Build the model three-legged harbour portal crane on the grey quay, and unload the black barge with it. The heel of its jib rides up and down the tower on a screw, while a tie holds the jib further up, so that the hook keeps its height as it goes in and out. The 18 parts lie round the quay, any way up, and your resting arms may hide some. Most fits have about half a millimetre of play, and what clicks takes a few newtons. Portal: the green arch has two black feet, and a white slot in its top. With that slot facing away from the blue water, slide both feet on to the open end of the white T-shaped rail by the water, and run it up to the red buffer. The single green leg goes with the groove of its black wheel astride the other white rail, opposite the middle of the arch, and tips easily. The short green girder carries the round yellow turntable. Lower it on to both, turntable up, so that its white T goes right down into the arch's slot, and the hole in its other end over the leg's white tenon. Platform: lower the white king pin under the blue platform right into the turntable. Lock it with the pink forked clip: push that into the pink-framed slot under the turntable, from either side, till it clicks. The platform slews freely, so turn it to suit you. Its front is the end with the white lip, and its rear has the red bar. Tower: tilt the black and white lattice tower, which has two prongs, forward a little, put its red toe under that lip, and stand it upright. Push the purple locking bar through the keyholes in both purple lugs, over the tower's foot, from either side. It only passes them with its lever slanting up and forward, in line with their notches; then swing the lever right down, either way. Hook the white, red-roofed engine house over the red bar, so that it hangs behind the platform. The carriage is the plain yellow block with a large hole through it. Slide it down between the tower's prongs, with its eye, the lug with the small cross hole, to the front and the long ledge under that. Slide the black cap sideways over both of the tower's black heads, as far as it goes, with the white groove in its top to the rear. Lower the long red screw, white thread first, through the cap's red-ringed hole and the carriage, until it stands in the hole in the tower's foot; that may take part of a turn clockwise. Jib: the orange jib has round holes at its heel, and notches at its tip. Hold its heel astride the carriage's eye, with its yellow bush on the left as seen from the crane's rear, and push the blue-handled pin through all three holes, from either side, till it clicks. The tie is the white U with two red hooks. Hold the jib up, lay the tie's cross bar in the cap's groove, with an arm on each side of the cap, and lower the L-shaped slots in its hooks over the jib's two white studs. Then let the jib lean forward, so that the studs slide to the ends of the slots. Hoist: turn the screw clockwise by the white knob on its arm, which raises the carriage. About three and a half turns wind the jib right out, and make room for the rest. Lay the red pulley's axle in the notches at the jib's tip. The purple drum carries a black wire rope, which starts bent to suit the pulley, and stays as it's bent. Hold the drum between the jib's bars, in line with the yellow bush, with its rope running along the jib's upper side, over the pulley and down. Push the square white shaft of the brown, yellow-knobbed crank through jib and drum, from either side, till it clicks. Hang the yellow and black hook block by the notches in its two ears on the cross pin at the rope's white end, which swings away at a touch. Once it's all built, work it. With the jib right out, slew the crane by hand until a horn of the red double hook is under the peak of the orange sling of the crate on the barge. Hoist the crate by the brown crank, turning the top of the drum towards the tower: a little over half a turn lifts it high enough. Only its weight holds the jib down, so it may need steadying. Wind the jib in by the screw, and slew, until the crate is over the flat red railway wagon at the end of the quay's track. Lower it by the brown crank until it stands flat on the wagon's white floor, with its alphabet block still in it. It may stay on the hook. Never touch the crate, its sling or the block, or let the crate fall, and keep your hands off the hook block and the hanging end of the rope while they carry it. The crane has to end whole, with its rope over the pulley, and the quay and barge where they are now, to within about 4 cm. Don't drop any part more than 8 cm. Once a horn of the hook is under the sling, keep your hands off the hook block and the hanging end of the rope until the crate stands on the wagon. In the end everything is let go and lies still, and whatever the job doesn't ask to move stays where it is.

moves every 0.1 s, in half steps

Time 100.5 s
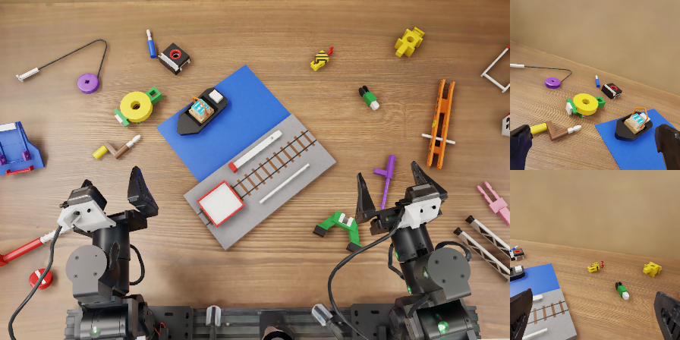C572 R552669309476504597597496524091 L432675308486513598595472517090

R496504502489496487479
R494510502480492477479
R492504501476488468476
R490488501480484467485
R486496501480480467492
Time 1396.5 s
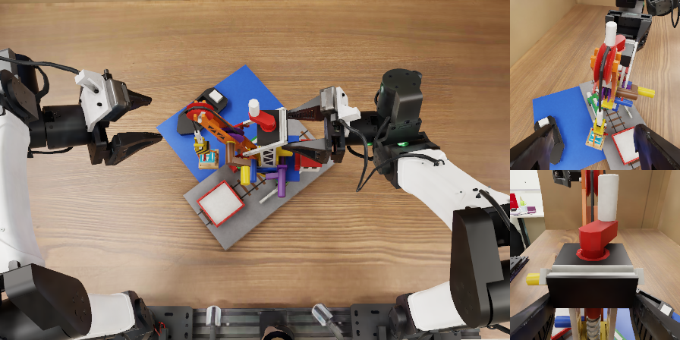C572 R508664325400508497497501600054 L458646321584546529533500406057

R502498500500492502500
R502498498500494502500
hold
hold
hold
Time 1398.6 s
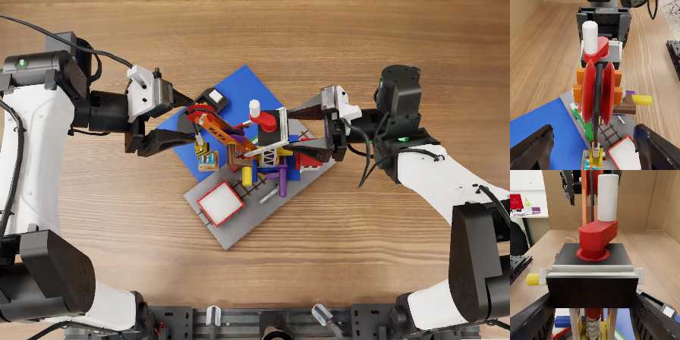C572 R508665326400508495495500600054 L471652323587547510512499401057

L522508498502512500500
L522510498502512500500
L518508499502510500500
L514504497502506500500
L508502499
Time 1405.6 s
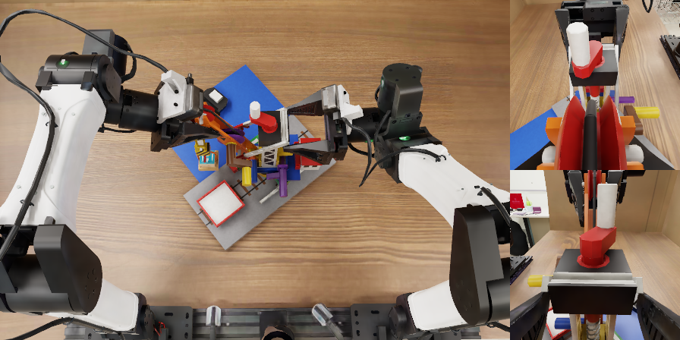C572 R508663325400507494494499600065 L481657324588548503503502400027

R500508500
R500506500
R500506500
R500504500
hold
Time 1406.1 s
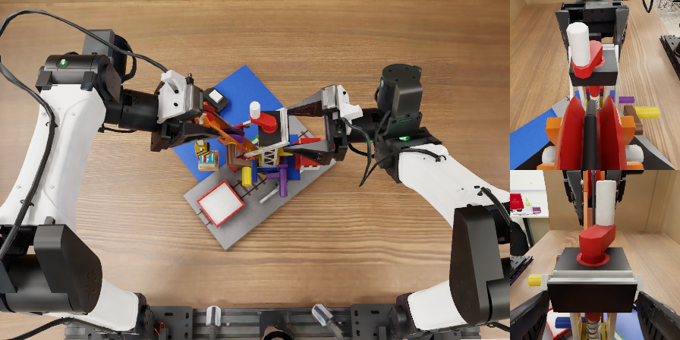C572 R508664325400508495495500600065 L481657324588548503503501400027

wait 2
R512502501
R526500500
R544490505506516502500
R553470514522528504500
R546474497492530501500
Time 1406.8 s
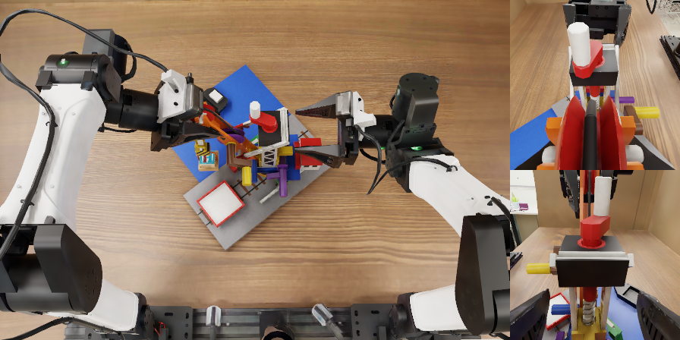C572 R515664325400508504504496600065 L481657324588548503503501400027

R537484493466528500500
R523488490456524501500
R517488487454520503500
R509490481450516502500
R506492478448514502500
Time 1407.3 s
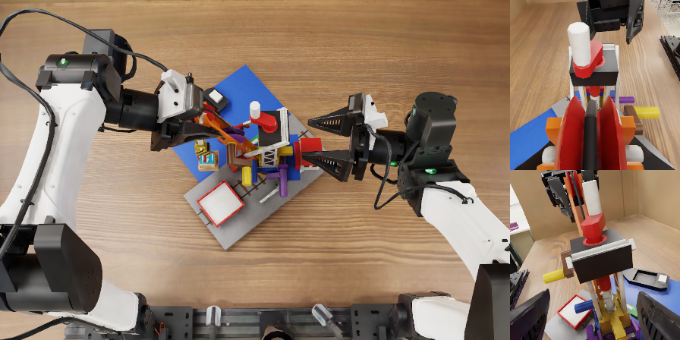C572 R518663321402511514517524596065 L481657324588548503503501400027

R502490474452514501495
R500490470452512501495
R498494466454512501490
R497496462454512501490
R495500458454512499490
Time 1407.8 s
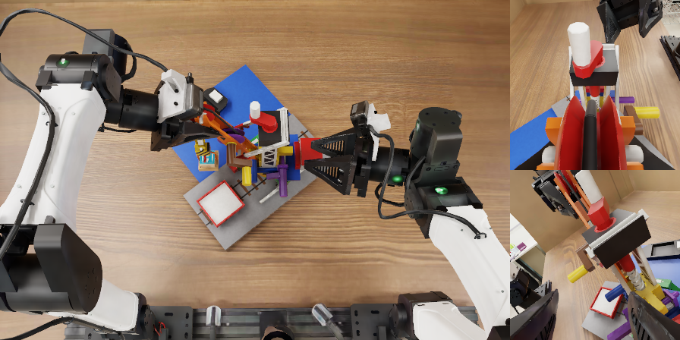C572 R519663313403518519525553581050 L481657324588548503503501400027

R495502458454514499491
R497504458456514499490
R499508458454514499491
R499510460456514499494
R501510464462514499500
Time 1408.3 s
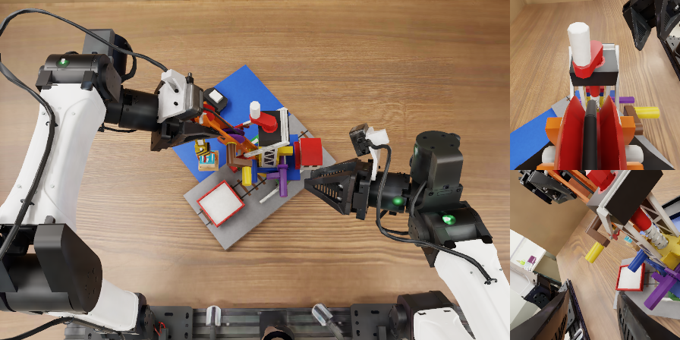C572 R519665303406526521533574559036 L481657324588548503503501400027

R500510470468512500500
R500508478472510500500
R499508482478506500500
R499508484480506501500
R499506484484504499500
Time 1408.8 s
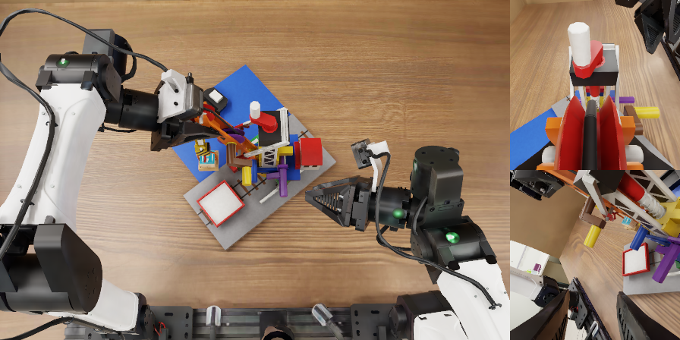C572 R520667298407531522537582544036 L481657324588548503503501400027

R499504482484504499500
R499504484486504501500
R499500488490502501500
R499500492492500501500
R496498496
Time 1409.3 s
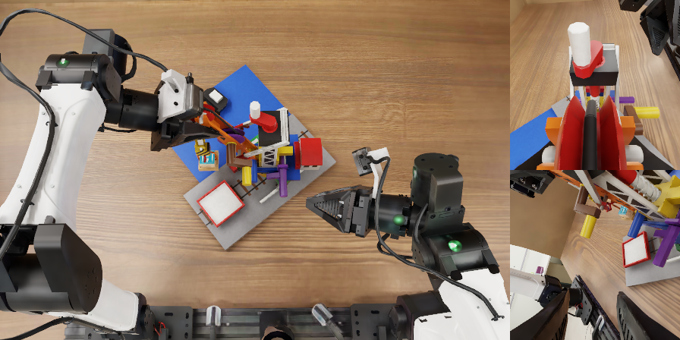C572 R520669295408533522539584537036 L481657324588548503503501400027

R496496500
R496496500
R496496498
R496496498
R496496500
R498496500
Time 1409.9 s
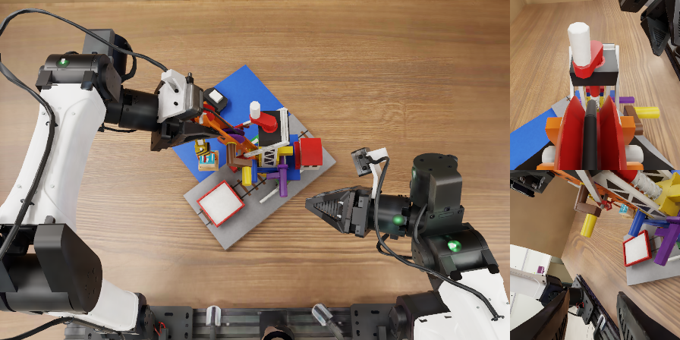C572 R520669295408533522539585536036 L481657324588548503503501400027

R498496500
R498494500
R498494500
R500496502
R500496502
R500494500
R500494500
R500496500 L500500498500498500500
L500500496
L500500494500494500500
L503500492500492500500
L503500486500490500500
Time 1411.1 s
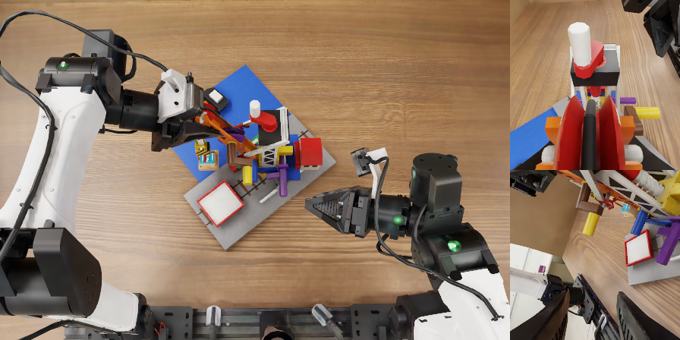C572 R520668295408533521538585536036 L481657324588548505506501400027

L501502484500490500500
L501502484498488500500
L501502484498488500500
L499502482498486500500
L499502482496484500500
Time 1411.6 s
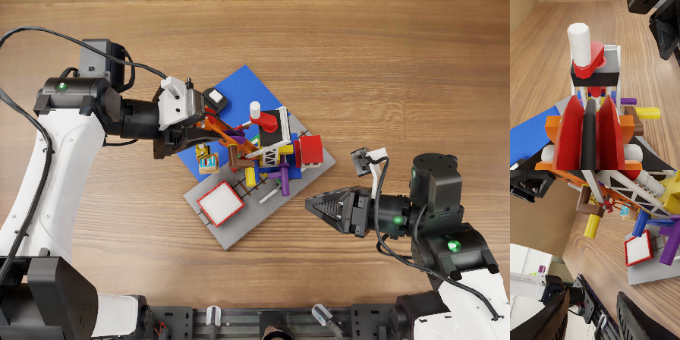C572 R520668295408533521538585536036 L481657322587548512512502401027

L499502480496482500500
L499502480496480502500
L499502480496480502500
L499504480494478502500
L499504480494478500500
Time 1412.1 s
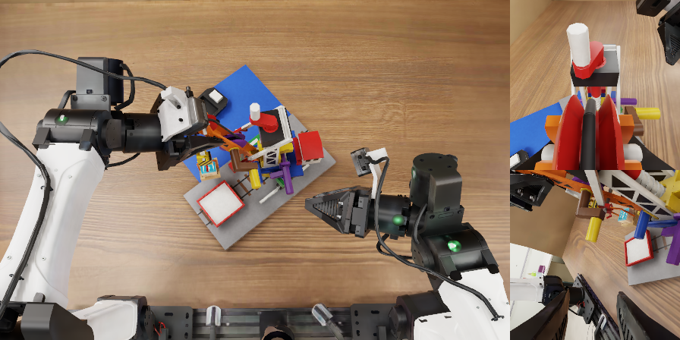C572 R520668295408533521538585537036 L481657320585548521523502403027

L499504480494476500500
L501504480494476500500
L501504480494476500500
L501504480494476500500
L501504480494476500500
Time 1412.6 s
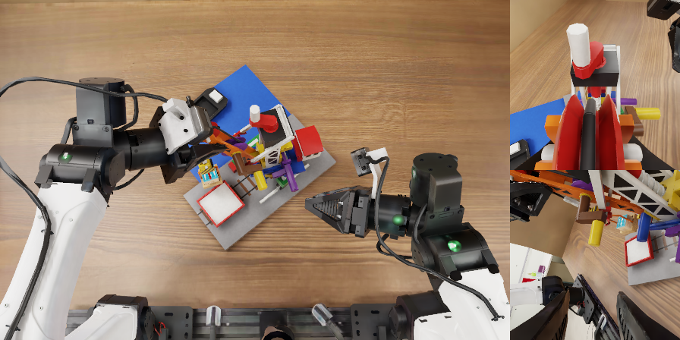C572 R520668295408533521538585537036 L482656317582548532535503406027

L501504482494476500500
L501506482494476500500
L501506482494474500500
L501506482494474500500
L501508484494476498500
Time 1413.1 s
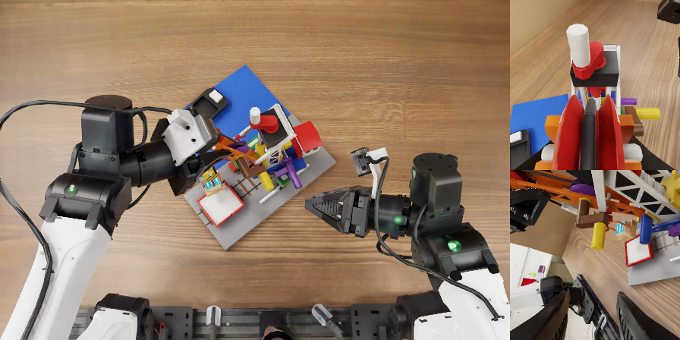C572 R520668295408532521538585537036 L483656315577549542547503412027

L499508484494476498500
L499508486494476498500
L499508486496478498500
L499508488496478498500
L499508488496480498500
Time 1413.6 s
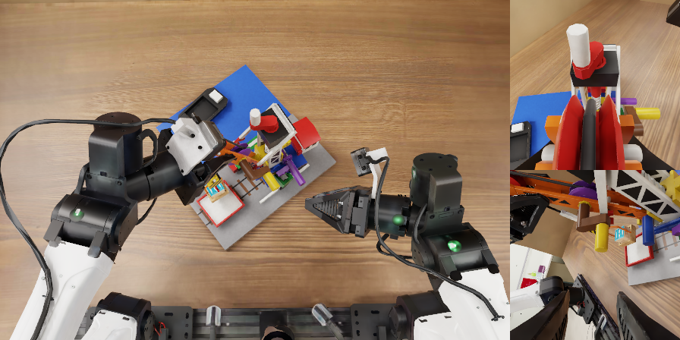C572 R520668295408532521538585537036 L485656313572549550556503417027

L499508488496480498500
L499506490496482498500
L497508490496482498500
L497508492498484498500
L497508492498486498500
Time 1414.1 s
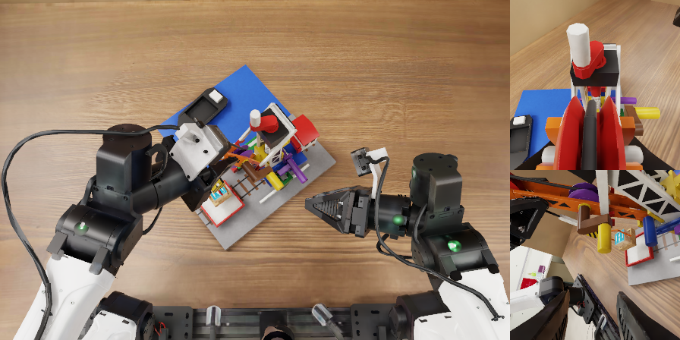C572 R520668295408532521538585537036 L485656312567550555562502421027

L497508492498488498500
L496506494498490498500
L494508494498490498500
L494508496500492498500
L494508496500492498500
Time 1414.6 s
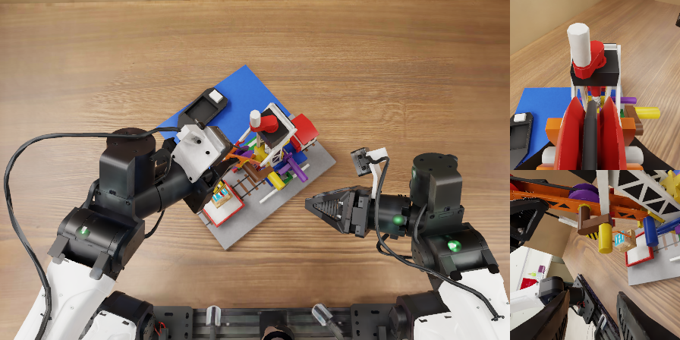C572 R520668295408532521538585537036 L486656311566550556564502423027

L494508496500494498500
L496506498
L496506498
L496506500
L496504500
